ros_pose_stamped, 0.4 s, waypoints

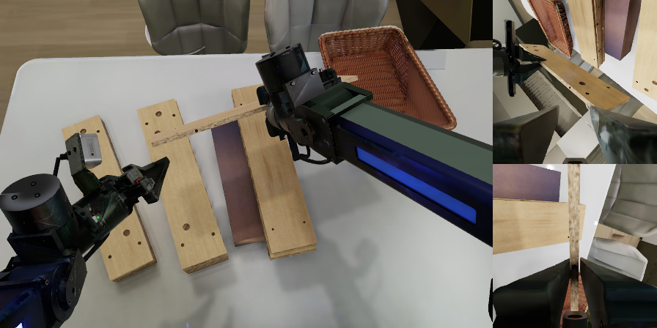R 503 -101 252, 62 5 -78, 77 11 62, 8. L 411 102 289, 63 -66 -41, 21 66 -72, 35. Camera 173 13 800, 38 -8 -92, -21 -98 0
right_pose: {position: {x: 0.5027, y: -0.1007, z: 0.2524}, orientation: {x: 0.622, y: 0.710, z: 0.237, w: 0.230}}
right_gripper: {position: 0.0082}
left_pose: {position: {x: 0.4112, y: 0.1016, z: 0.2895}, orientation: {x: -0.047, y: 0.838, z: -0.412, w: 0.355}}
left_gripper: {position: 0.0353}

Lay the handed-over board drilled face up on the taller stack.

right_pose: {position: {x: 0.5028, y: -0.1006, z: 0.2522}, orientation: {x: 0.622, y: 0.710, z: 0.237, w: 0.230}}
right_gripper: {position: 0.0000}
left_pose: {position: {x: 0.4136, y: 0.1052, z: 0.2866}, orientation: {x: 0.348, y: 0.788, z: -0.195, w: 0.470}}
left_gripper: {position: 0.0339}
